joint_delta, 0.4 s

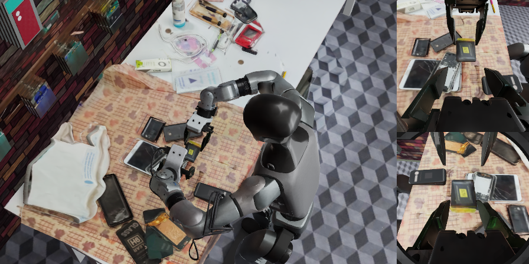R joints -67 -46 53 6 30 24 57, 287 -16 84, -3 70 -71, 100 4 -1, 50. L joints -78 70 -79 3 -55 7 -51, 281 70 100, 1 -76 -65, -100 -3 2, 70. Camera -142 765 1684, 24 -45 -86, -88 -47 0

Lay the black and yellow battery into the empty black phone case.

R500500500500500500500487 L509464496494501519550501
